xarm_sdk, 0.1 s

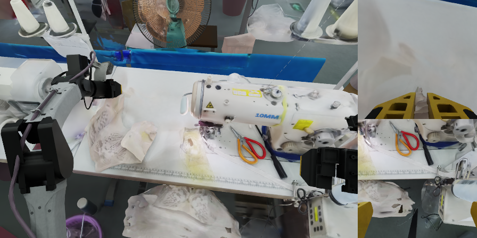R 274 -276 322, 50 -1 -87, -1 -100 1, 94. L 630 305 91, 66 -34 -67, -14 -93 33, 9. Camera 94 -8 670, 59 7 -80, 13 -99 0
right.set_servo_cartesian([273.6, -275.8, 321.7, 179.6, -29.7, -0.2])
right.set_gripper_position(850)
left.set_servo_cartesian([630.3, 304.9, 90.8, 153.4, -41.9, 9.9])
left.set_gripper_position(85)

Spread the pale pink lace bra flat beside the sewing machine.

right.set_servo_cartesian([273.7, -275.8, 321.9, 179.6, -29.7, -0.2])
left.set_servo_cartesian([641.8, 310.1, 85.9, 154.3, -45.0, 10.3])
left.set_gripper_position(41)
